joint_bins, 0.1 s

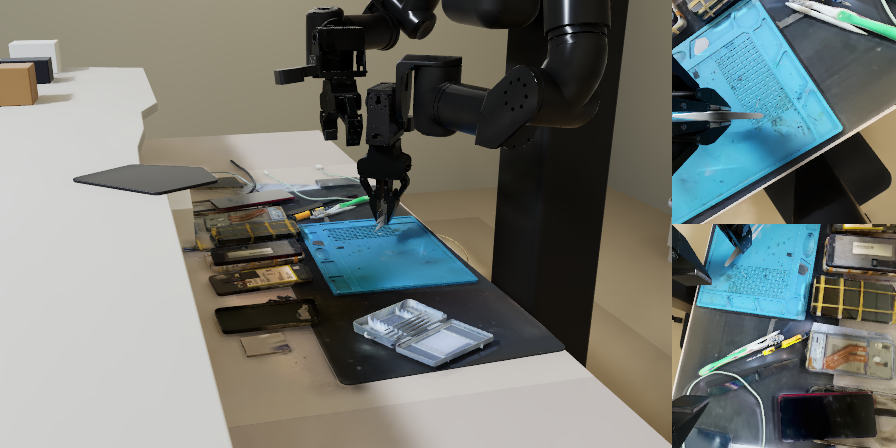R joints 19 -43 13 -125 -124 64 -84, 191 -204 131, -1 11 -99, 9 -99 -11, 107. L joints -4 20 -75 -108 -81 41 -90, 169 -15 51, 0 0 -100, -81 58 0, 9. Camera 612 1185 468, -27 -91 -32, -96 28 0

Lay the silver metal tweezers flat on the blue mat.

128 128 128 128 128 128 128 252 128 128 128 128 128 128 128 0
